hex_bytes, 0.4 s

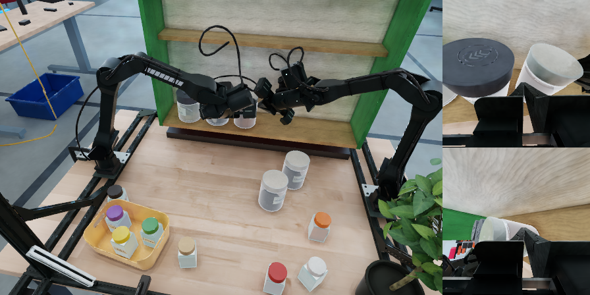R 145 516 818, -60 54 59, 67 74 1, 0. L 50 517 788, 32 53 79, 95 -21 -24, 0. Camera 717, 1 66 75, 100 -1 0

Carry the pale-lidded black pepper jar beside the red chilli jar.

7EC87A70D7EE7EF82DFFF78A7DE7347857D98AEFFF
